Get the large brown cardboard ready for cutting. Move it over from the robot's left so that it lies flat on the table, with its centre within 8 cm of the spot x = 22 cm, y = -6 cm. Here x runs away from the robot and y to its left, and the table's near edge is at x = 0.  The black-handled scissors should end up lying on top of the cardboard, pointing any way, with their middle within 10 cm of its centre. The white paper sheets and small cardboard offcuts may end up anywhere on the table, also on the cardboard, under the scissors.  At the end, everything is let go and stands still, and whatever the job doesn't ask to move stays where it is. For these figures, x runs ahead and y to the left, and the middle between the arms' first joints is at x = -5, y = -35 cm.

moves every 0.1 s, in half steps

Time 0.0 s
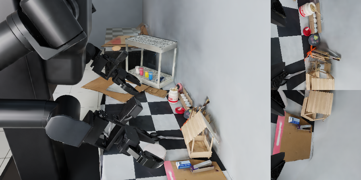C529 R521635387581556517522499402083e391567363 L509636498582557494492501400082e378566505

R500506516500498504500 L478504517511500502500
R499512532498498508500 L459510534520498505500
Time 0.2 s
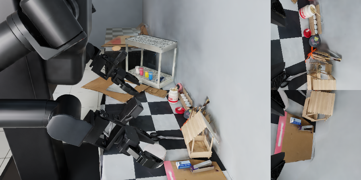C529 R521637388579559517522499402083e392568362 L507637500581558497492506400082e377564506

R503516558496494514500e537532469 L424518557536498510494e472434544
R502522575496492519500e554546464 L405518574547498511494e469418552
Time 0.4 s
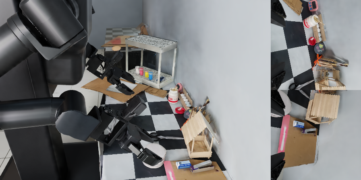C529 R521640393575564517524498403083e396572360 L499638508580560507494520402081e374557510

R504520586495490516500 L391524575547500514491
R502522590497492517500 L391526575547498514493
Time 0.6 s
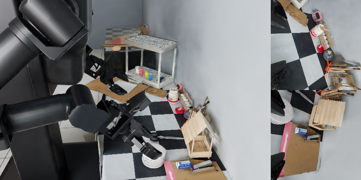C529 R520643402570569518527498404083e402578360 L489640516577561519493537407075e371550512

R503522585496492519500 L389526578550496514492
R506520585496492519500e577564527 L391524577548496512495e488452512
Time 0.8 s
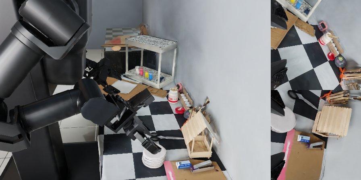C529 R520646410564575518529498404083e409584364 L478642525574559532493554416071e369544512

R508520584497494517500e581558532 L391526575547496514493e495464513
R508524581495492516500 L393526574547498514495
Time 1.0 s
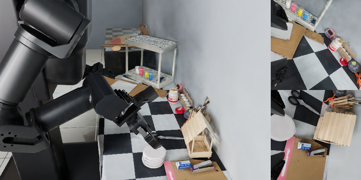C529 R521648418559579517531498405083e416590367 L468644533571555543492568427068e369541513

R503528581498492515495 L392526576547498514493
R502528578499494513495 L393524578550498514495
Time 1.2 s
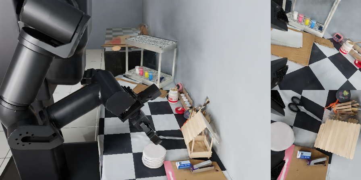C529 R521651426554582518533499406081e422593374 L457646541569550553489579440064e368541512

R500532570498496511495 L397524576548496512493
R500532570498496508500e547518530 L398528577547496511495e509530501
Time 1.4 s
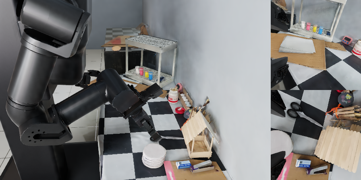C529 R521654433551584518534500406078e426595379 L446648549566542563487588455061e369543511

R499536564497496505500e544514517 L412540573542496508493e518552508
R503536558498496503500 L426554570537496508495
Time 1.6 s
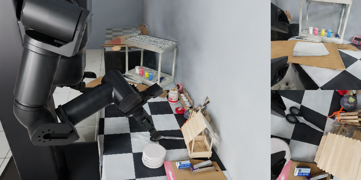C529 R521658439549585518535499406077e430596380 L437652557563534569484594469057e371548511

R498536559 L444568562531494502494
R499534560501498498500 L459578557524492498500
